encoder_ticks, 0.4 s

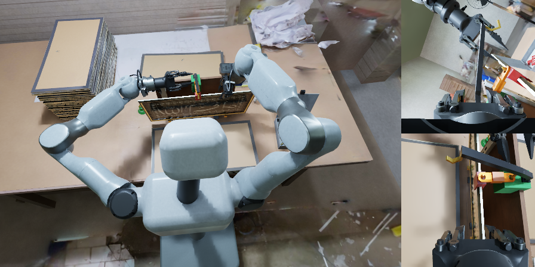R joints -68 -71 39 99 85 -7 -61, 465 -176 354, 25 24 -94, 97 -1 25, 39. L joints 134 43 -104 -92 -34 -34 16, 543 -49 395, 15 -99 -7, -41 1 -91, 43. Camera -193 -37 1215, 47 -3 -88, -9 -100 -1
1272,1237,2488,3172,3020,1966,1350,39,3571,2534,862,1003,1666,1665,2229,43

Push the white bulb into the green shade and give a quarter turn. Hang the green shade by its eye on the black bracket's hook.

1319,1228,2512,3222,2987,1919,1351,40,3573,2499,843,995,1653,1661,2266,44
